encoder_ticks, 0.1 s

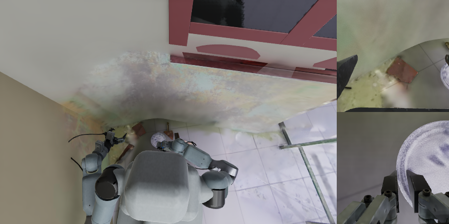R joints -50 60 -38 94 -1 -33 -29, 231 76 71, 3 54 -84, 100 -6 -1, 13. L joints 117 -76 -72 -135 -19 33 38, 287 336 358, 76 -21 -61, -25 -97 2, 101. Camera 71 -17 1433, 34 2 -94, 8 -100 1
1484,2736,1616,3117,2035,1672,1714,13,3385,1181,1225,511,1827,2426,2483,101

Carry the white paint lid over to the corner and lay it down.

1483,2752,1610,3075,2032,1701,1722,0,3385,1181,1225,511,1827,2426,2483,101
